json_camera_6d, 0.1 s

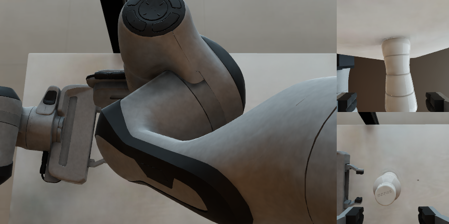R -17 -9 721, 0 35 94, 100 0 0, 60. L -118 51 863, 99 12 6, 10 -96 28, 78. Camera 915, 0 -35 -94
{"right": {"position": [-0.017, -0.009, 0.721], "rotation": [0.002, -0.936, 0.353, 1.000, 0.002, 0.001], "gripper": 0.060}, "left": {"position": [-0.118, 0.051, 0.863], "rotation": [-0.091, 0.268, 0.959, 0.096, -0.956, 0.276], "gripper": 0.078}}

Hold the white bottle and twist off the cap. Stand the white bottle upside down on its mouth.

{"right": {"position": [-0.023, -0.008, 0.725], "rotation": [0.003, -0.936, 0.351, 1.000, 0.003, 0.000], "gripper": 0.062}, "left": {"position": [-0.114, 0.050, 0.871], "rotation": [-0.051, 0.305, 0.951, 0.057, -0.950, 0.307], "gripper": 0.078}}
